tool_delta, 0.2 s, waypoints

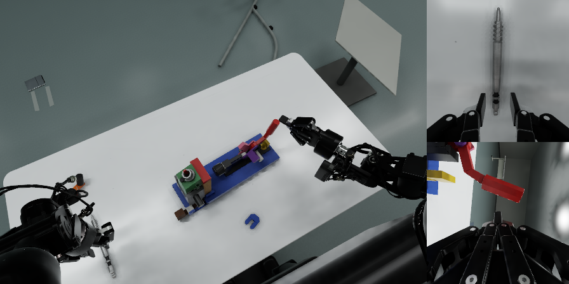R 204 707 424, -78 9 62, -11 -99 1, 0. L -298 786 81, 4 100 -8, 86 0 51, 37. Camera 847, 0 89 45, 100 0 0

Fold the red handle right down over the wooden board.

R505502502 L500500500500500500499
